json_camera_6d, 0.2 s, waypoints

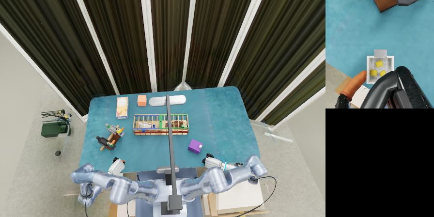R 333 366 1282, -2 21 98, -100 6 -3, 19, tips -35 95 112, -58 112 138, -43 77 79, -57 76 66, -73 78 57. L -333 402 1267, -21 20 96, 82 -50 28, 41, tips 15 91 124, 35 131 143, 30 84 80, 44 81 69, 59 84 56. Camera 1354, -2 -51 -86
{"right": {"position": [0.333, 0.366, 1.282], "rotation": [0.061, 0.976, -0.210, -0.998, 0.056, -0.032], "gripper": 0.019, "thumb": [-0.035, 0.095, 0.112], "index": [-0.058, 0.112, 0.138], "middle": [-0.043, 0.077, 0.079], "ring": [-0.057, 0.076, 0.066], "little": [-0.073, 0.078, 0.057]}, "left": {"position": [-0.333, 0.402, 1.267], "rotation": [-0.536, -0.843, 0.053, 0.817, -0.502, 0.284], "gripper": 0.041, "thumb": [0.015, 0.091, 0.124], "index": [0.035, 0.131, 0.143], "middle": [0.030, 0.084, 0.080], "ring": [0.044, 0.081, 0.069], "little": [0.059, 0.084, 0.056]}}

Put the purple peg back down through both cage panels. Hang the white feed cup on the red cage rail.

{"right": {"position": [0.317, 0.336, 1.264], "rotation": [-0.011, 0.965, -0.261, -0.999, -0.023, -0.044], "gripper": 0.000, "thumb": [-0.035, 0.095, 0.112], "index": [-0.058, 0.112, 0.138], "middle": [-0.043, 0.077, 0.079], "ring": [-0.057, 0.076, 0.066], "little": [-0.073, 0.078, 0.057]}, "left": {"position": [-0.305, 0.385, 1.275], "rotation": [-0.488, -0.870, 0.072, 0.853, -0.458, 0.250], "gripper": 0.000, "thumb": [0.015, 0.091, 0.124], "index": [0.035, 0.131, 0.142], "middle": [0.030, 0.084, 0.080], "ring": [0.044, 0.081, 0.069], "little": [0.059, 0.084, 0.056]}}
